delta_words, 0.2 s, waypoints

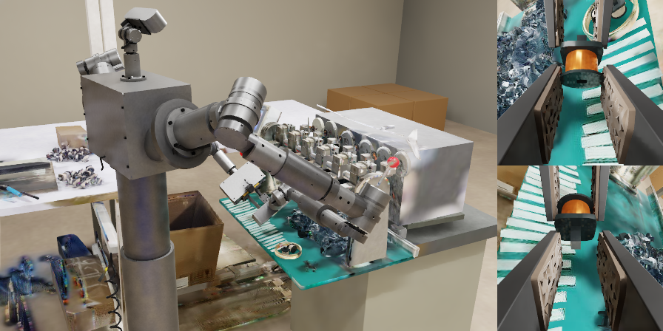R 77 736 1556, -3 54 84, 76 -53 37, 22. L 56 739 1597, 65 60 -47, -76 52 -39, 24. Camera 843, 0 34 94, 100 0 0

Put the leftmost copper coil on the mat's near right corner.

R down 1 tipaway 0 close 22 L right 0 tipaway 0 close 24
